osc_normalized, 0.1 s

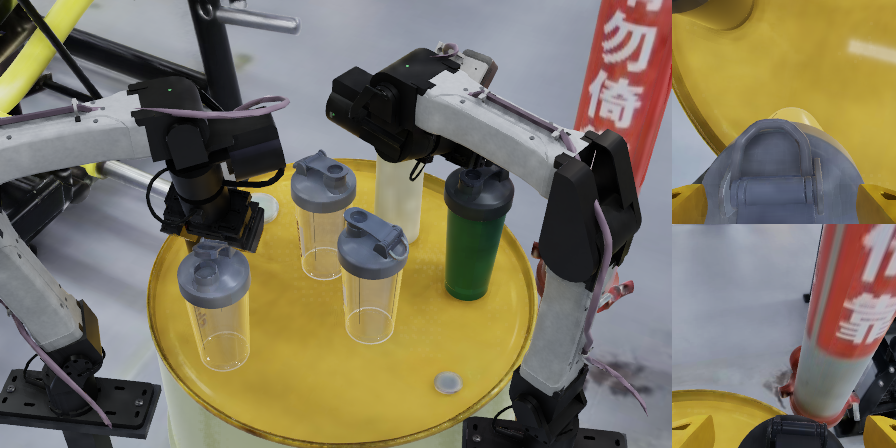R 279 -187 306, 75 -53 -40, -55 -83 7, 60. L 129 127 210, 32 -1 -95, -14 -99 -4, 59. Camera -702 -127 1043, 72 9 -69, 12 -99 0

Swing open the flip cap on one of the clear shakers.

[0.000, 0.000, 0.000, 0.000, 0.000, 0.000, -0.28, -0.011, 0.002, 0.006, -0.011, -0.104, -0.023, -0.29]
